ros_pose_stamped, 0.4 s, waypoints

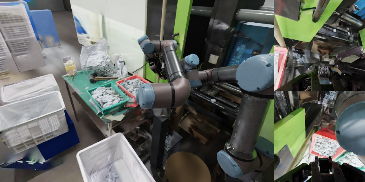R 58 381 286, 7 74 -67, -94 -17 -28, 29. L 54 386 288, 32 -39 -86, 3 -91 42, 29. Camera -730 -274 823, 52 65 -56, 78 -63 0
right_pose: {position: {x: 0.0575, y: 0.3807, z: 0.2855}, orientation: {x: -0.734, y: 0.543, z: 0.211, w: 0.349}}
right_gripper: {position: 0.0288}
left_pose: {position: {x: 0.0540, y: 0.3863, z: 0.2878}, orientation: {x: 0.964, y: 0.052, z: 0.156, w: 0.211}}
left_gripper: {position: 0.0286}

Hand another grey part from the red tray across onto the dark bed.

right_pose: {position: {x: 0.0575, y: 0.3807, z: 0.2855}, orientation: {x: -0.734, y: 0.543, z: 0.211, w: 0.348}}
right_gripper: {position: 0.0177}
left_pose: {position: {x: 0.0540, y: 0.3865, z: 0.2877}, orientation: {x: 0.963, y: 0.052, z: 0.156, w: 0.211}}
left_gripper: {position: 0.0202}
